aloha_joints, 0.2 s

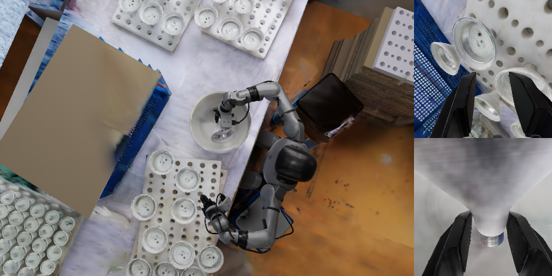R joints -65 -57 54 6 17 11 73, 307 -95 135, 0 48 -88, 92 34 18, 32. L joints -42 117 -36 5 -14 -52 -52, 261 261 250, 49 -27 -83, -57 62 -54, 33. Camera 297 104 1504, 3 -8 -100, -94 -34 0
[-0.739, 2.048, -0.628, 0.091, -0.240, -0.902, -0.908, 0.41, -1.138, -0.996, 0.950, 0.106, 0.289, 0.196, 1.268, 0.39]

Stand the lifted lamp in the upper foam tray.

[-0.767, 2.011, -0.563, 0.029, -0.319, -0.906, -0.954, 0.42, -1.198, -0.947, 0.889, 0.139, 0.403, 0.268, 1.306, 0.00]
